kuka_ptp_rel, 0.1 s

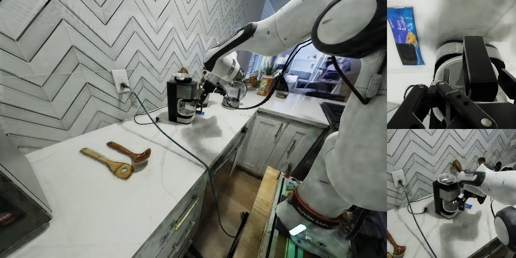R joints 1 10 -21 -111 34 134 -72, 645 -167 114, 36 21 -91, -50 87 0, 67. Camera 197 456 409, 51 -67 -53, -77 -63 6

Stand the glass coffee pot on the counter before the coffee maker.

PTP_REL {A1 0.02, A2 0.00, A3 0.01, A4 0.01, A5 -0.03, A6 0.02, A7 0.11}
GRIP(25.2)
